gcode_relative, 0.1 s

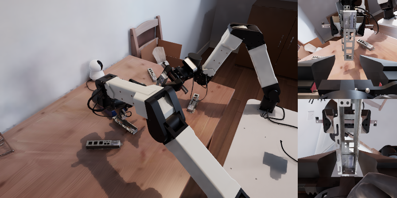R 403 -4 187, 28 95 15, -87 31 -38, 35. L 434 44 158, -24 -94 -24, -87 32 -36, 53. Camera 92 581 628, 42 -66 -62, -85 -53 0

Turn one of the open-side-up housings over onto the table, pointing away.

T1 G91 G1 X0.0 Y0.0 Z0.0 A0.0 B0.0 C0.0 S0.0
T2 G91 G1 X-0.4 Y-1.7 Z1.7 A0.0 B-0.2 C0.0 S51.8
